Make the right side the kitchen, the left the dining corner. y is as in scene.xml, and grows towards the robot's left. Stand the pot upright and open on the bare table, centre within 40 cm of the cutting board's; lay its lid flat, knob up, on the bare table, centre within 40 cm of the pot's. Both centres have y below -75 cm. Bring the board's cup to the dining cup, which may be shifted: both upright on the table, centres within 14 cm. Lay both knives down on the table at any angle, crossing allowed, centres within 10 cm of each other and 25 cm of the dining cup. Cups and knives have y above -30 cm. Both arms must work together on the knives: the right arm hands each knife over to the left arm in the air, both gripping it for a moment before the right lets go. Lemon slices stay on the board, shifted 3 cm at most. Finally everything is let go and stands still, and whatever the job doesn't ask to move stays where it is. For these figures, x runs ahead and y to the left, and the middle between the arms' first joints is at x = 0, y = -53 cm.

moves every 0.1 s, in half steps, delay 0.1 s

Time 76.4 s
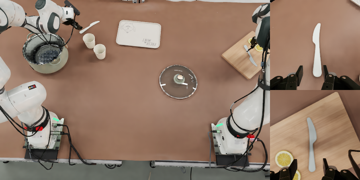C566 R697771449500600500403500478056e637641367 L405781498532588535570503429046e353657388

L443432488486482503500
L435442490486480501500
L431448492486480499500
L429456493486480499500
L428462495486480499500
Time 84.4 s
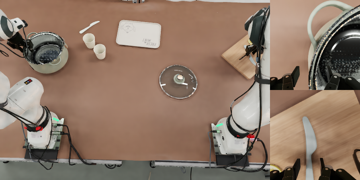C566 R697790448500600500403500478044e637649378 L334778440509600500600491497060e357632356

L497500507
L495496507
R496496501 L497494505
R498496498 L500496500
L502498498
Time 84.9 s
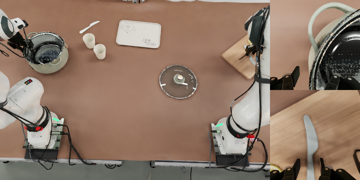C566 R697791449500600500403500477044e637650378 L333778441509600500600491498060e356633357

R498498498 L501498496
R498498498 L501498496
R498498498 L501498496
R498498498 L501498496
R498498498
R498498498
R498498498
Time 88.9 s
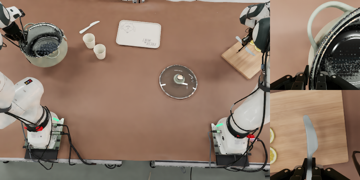C566 R677772455500600502418501443013e634639365 L340754440508600500599492494019e373627344

R431452511496440499490 L569412522498506498490
R431454513496440499490 L573416523500506498490
R431454513495440497490 L577424522
R432454517497440496490 L580430524498502498490
R434452518497440496490 L584436523
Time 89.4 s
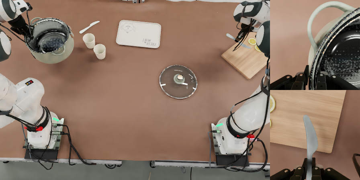C566 R662764458499600502442501419013e633636359 L354745443508600500599492487019e381626339

R435452522497442496490 L586440525498500498490
R437450524495442495490 L586444527499500496490
R438450526495442495490 L586446527
R438452526497440494490 L586448527499500496490
R438454528497440494490 L588450526
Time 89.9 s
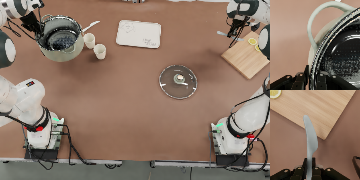C566 R647757462497600502473501404013e632635356 L370742445508600499598492483019e384626337

R440454527497440492490 L590450526498500498490
R440454527497442492490 L592450526
R440454527497442492490 L592450524497500496490
R438456528497442492490 L590452524499500496490
R440458527497442492490 L590452522499500496490
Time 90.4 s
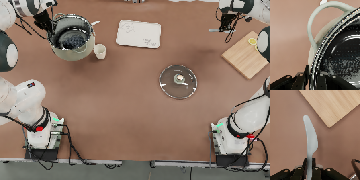C566 R632750465497600501507502400013e630634355 L387740446507600499597493479019e386627336

R440460529497442492490 L591452522499500496490
R439464532499442492490 L593452519
R439466534498442490490 L595452519499500496490
R439476536498448490490 L597452519
R439484536496456489490 L597452519499500494490
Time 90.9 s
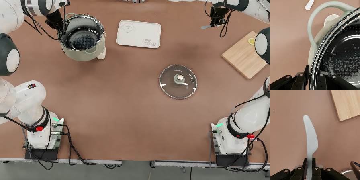C566 R616742469495600502540504408013e628635355 L403739446506600499597494475019e388627335

R459502534496470489490 L597452517497500494490
R480518532496480489490 L597454517497500494490
R499522529496488489490 L598454514497500494490
R513520526496492489490 L599456516497500494490
R515514524496492491490 L598456514497500494490
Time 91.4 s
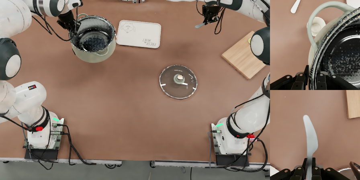C566 R609742470496600501550503413013e626636356 L420737443506600499596494471019e390627335

R514510522496494491490 L598456514497500494490
R516508521496494491490 L596456513497500494490
R516508519496494491490 L596456513499500494490
R514508520499496492490 L596456511499500496490
R511506518499496494490 L596456511499500496490
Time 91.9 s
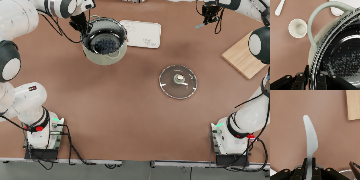C566 R610743471499600500552501414013e625637358 L436736439507600498594493468019e390627335

R506502513 L596458511499502496490
R501498506 L596460511
R500494500 L596464513499502496490
R497494496 L598470514
R499496494 L600478514499500496490
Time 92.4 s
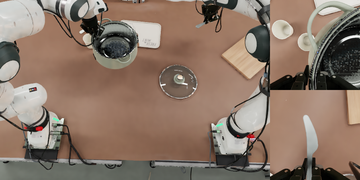C566 R611744474501600500553499415013e624638361 L451736433506600498593494464019e390627338

R499496494 L603484516499500494490
R499496494 L601496520499502492490
R499496494 L600506524501500492490
R499496494 L595520527501500492490
R499496494 L591530530500500490490
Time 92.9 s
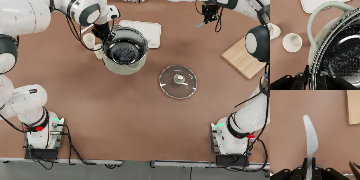C566 R611744474501600500553499415013e624638361 L464741428504600497592495460019e388629347

R499496494 L581540532500500490490
R499498494 L574548535500498490490
R501498494 L562554539501498492490
R501500494 L554554541501496492490
R501502494 L546538542503496493490
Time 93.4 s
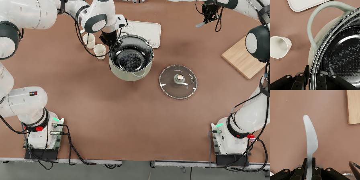C566 R611743474500600500553500415013e624638360 L472754426505600495590493457019e386633360

R501502496 L543530543503494493490
L539520544505494493490
L537514544507494495490
L535510544507494495490
L534508542507494495490
